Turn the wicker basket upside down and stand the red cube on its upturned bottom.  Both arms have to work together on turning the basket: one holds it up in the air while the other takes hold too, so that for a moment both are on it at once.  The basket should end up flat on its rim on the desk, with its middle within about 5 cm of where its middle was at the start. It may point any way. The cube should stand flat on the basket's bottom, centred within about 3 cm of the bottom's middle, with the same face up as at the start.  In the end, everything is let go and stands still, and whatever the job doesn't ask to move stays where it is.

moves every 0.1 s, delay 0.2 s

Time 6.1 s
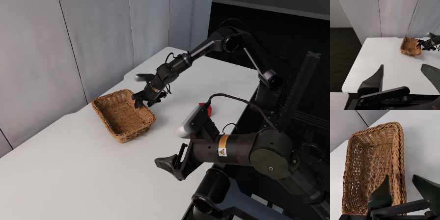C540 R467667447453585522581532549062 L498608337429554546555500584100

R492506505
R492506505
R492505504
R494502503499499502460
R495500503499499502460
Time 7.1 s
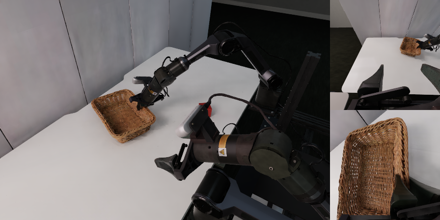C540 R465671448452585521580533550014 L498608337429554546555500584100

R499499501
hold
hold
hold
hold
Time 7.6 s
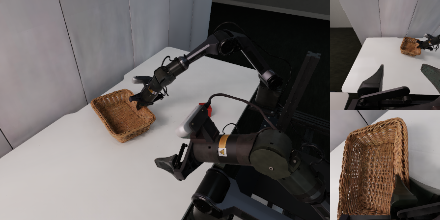C540 R464671449451585521580533550014 L498608337429554546555500584100

R497488500498498506490 L497495514501503495500
R495477501496495511490 L494489528503506490500
R493472501495494513490 L493486533504507489500
R489464500495493516490 L490481538507508488500
R488460500495492517490 L487481540507508487500
R488461499495492517490 L487482537507507488500
R488461498494492518490 L485483539508507488500
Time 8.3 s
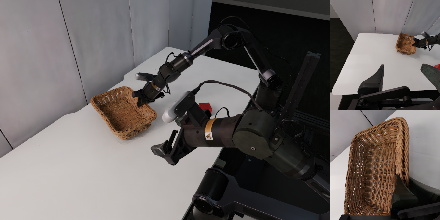C540 R464665449441580512571546553013 L495605348443563553560488579100

R489461498494491518490 L483483540508507488500
R490463497494491517490 L483484539508507488500
R492464496493490517490 L482485539508507488500
R493464496493489517490 L480486540509506488500
R494465495494489517490 L480487539508506488500
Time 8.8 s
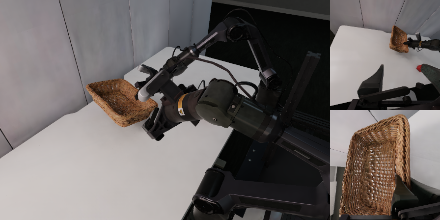C540 R463655450425566497554564555011 L488600364463568564563468571100

R495466496493489516490 L478488540509506488500
R496466496493488516490 L478489541509506488500
R497467496493488516490 L478490541509506488500
R499467495493488516490 L478492541509506488500
R500467495492488516490 L478493542509507488500
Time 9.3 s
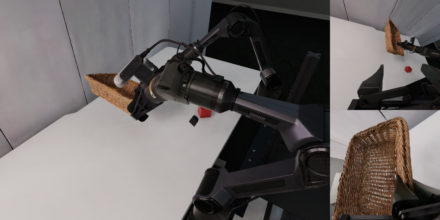C540 R463648450417554483537575555011 L481597377479567571561452563100

R501467496493488516490 L480494541510507489500
R503467497493487516490 L481496542510508488500
R505468497493487515490 L483496542510508488500
R506471497493488514490 L485497540509508489500
R504477496494491511490 L491497529507506492500
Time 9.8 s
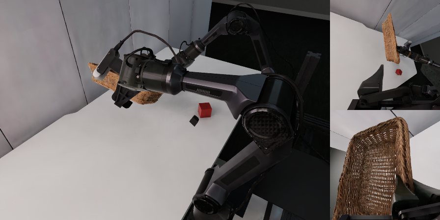C540 R465640451413537466516585551011 L471597393496561579556435552100

R504481496495492509490 L493497524507506493500
R504484497495493508490 L495498522506506494500
R505486498496493507490 L495498521506505494500
R504487498496494506490 L496498519506505495500
R503488497496495506490 L497498516505504496500
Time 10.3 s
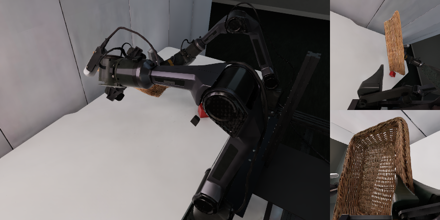C540 R467634451414525456502588547011 L466598403506554584552427544100

R502488497496496505490 L499497514504504497500
R502489497496496505490 L499497512504504497500
R502489498497496504490 L499497512504504497500
R502490497497496504490 L499497512504504497500
R501490497497496504490 L500497511504503497500
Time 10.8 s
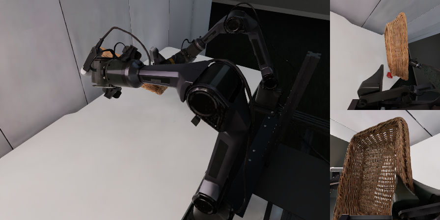C540 R469632452415520452496590544011 L463598408511550586549423539100

R500490497497497504490 L502497508503503498500
R499491497498498503490 L503497506502502499500
R498491497498499503490 L503497504
R498491497498499503490 L503497504
R498491497498499503490 L502497504
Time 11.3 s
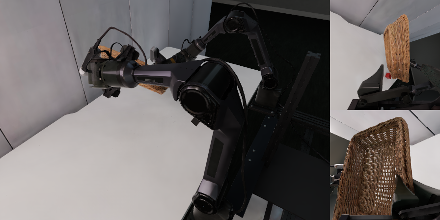C540 R470632452415519450494590543011 L463599409512549586549421538100

R498492498 L503497504
R498494498 L502497503
R499496499 L502498502
R499498500
hold
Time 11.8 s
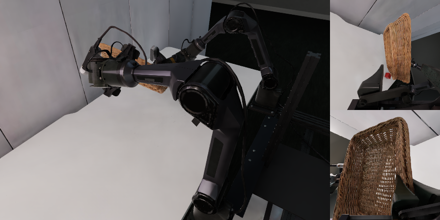C540 R470630451415516449492591542011 L463598410513548587549421537100

hold
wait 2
L501498512499497497500
L502497524498494494500
L501500532498492492500
L497506531497490492500
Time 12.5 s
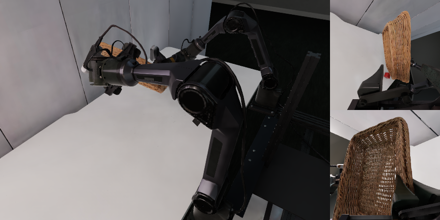C540 R469630452415516449492591542011 L466597414515547587547419536100

L495507520498492495500
L494509516498494498500
L494509515499496500500
L495509515499497501500
L495507510
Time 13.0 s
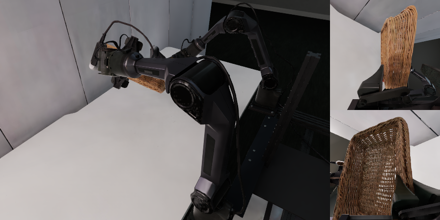C540 R469630452415516449492591542011 L466600424513549586538417541100

L495505508
L495504507
L495504508
L495504508
L495504508
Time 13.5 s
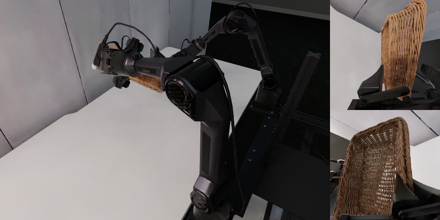C540 R469630452415516449492591542011 L467602428513549586538417542100

L495504508
L495502506
L495501503500498501460
L495499501500498501460
L495499500500498501460
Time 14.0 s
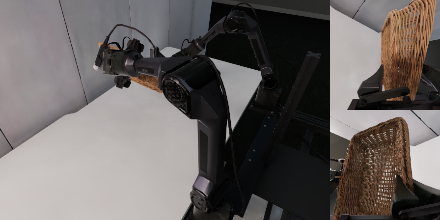C540 R469630452415516449492591542011 L467604430513549586538417542086

L496498500500498501460
L496498500500498501460
L497499500500498501460
L497499500
L497499500
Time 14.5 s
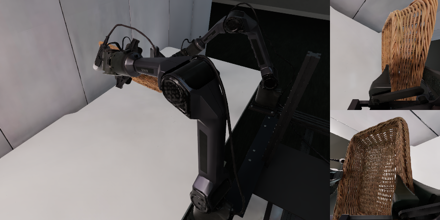C540 R469630452415515449492591541011 L466604430512550586538417542075

L497499500
L497499499
L498499499
L498499499
L498499499
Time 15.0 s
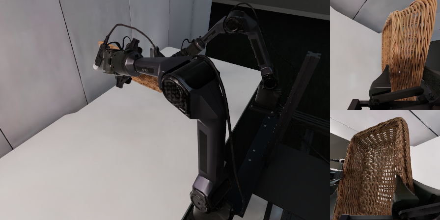C540 R469630452415515450492591541014 L466604430511550586537418543075

L498499499
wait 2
R500500499501499500534
R500500499501499500534
R500501499501500500526
R501502500501500499507 L504498501
R501503501 L505498501
R501503501 L504498501
R501502502 L503499500
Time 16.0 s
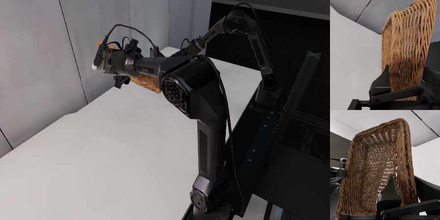C540 R469629451415515449491590542044 L465604430509551586538419544075

R513500509499500499520 L503498500
R524498515499501499520 L503499500
R533496520499500499510 L502499500
R536494523
R530498513504500500525 L501503501499502508490
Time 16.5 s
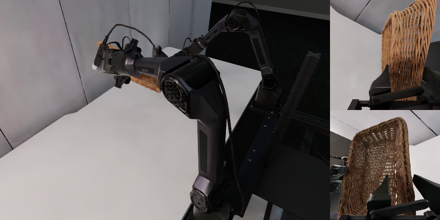C540 R475629454415516449492591541064 L465604430510550586538418543075

R524504502507500500525 L501507501497503516490
R519508496510500499514 L500509501496503523490
R518511493512501498500 L499508501495503526490
R518513494513501498500 L497507501495503528490
R518514493513501498500 L496506501495503528490
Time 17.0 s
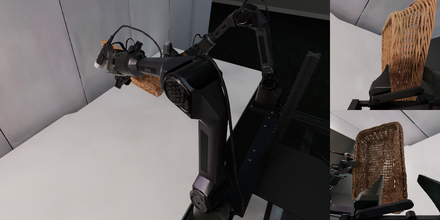C540 R486630456416522451493586551089 L466607431504555584555429544075

R517514494512501498500 L495505501495503528490
R517513494512501497500 L494504501496504528490
R517513494512501497500 L494503501495504528490
R517513495512501497500 L493503501495504529490
R517513495512501497500 L492503501495503529490
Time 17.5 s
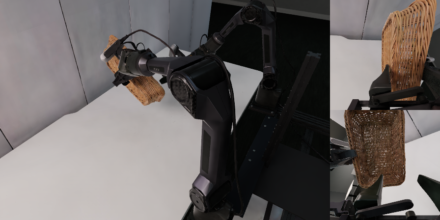C540 R494635452417532455494576564089 L466610431491559580578454542075

R518513495512501497500 L492502501495504529490
R518513495512500497500 L491501501495504529490
R519513496512500497500 L491501502494504530490
R519513497512500497500 L491501502494504530490
R519513497512500497500 L491501503494503530490
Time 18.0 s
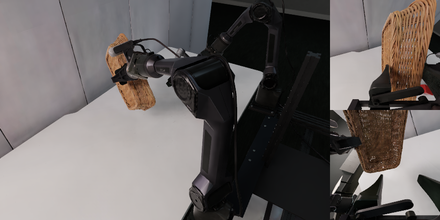C540 R501639449419542460496565576089 L464613432477559577592487538075

R519513497511500497500 L490503503494503529490
R520513497511500497500 L490504503493504529490
R520513497511499497500 L490507504492504529490
R520513497512499496500 L491510505492504529490
R521513498512499496500 L492512505491504529490
